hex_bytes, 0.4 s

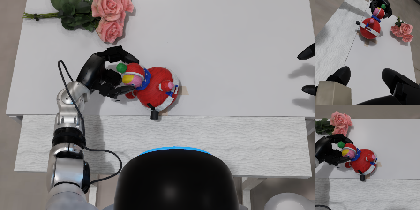R 249 643 304, -83 55 12, -15 -43 89, 49, tips -12 47 129, -16 105 126, -48 36 55. L -100 726 348, 99 -6 -13, 13 -1 99, 50, tips 22 54 125, 21 114 131, 51 47 52. Camera 845, -6 93 35, 100 6 0

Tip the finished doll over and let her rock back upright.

8008008008008008006ED8008008008008008008008008007E880B7F47ED7F4815334800800800800800800800800800
